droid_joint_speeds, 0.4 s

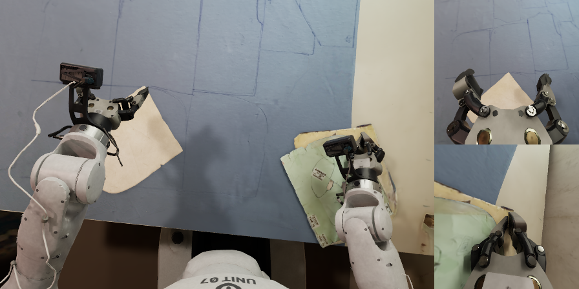R joints -118 -65 88 -114 -113 8 28, 353 -352 15, 84 -22 -50, 20 -72 66, 0. L joints 88 -57 -82 -126 61 17 -56, 456 248 182, 80 -12 -59, -14 -99 0, 120. Camera 300 -2 865, 4 4 -100, 0 -100 -4

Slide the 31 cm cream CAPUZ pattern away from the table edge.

[-0.21, -0.07, -0.11, -0.13, -0.16, 0.15, 0.01, 1.00, 0.00, 0.00, 0.00, 0.00, 0.00, 0.00, 0.00, 0.00]
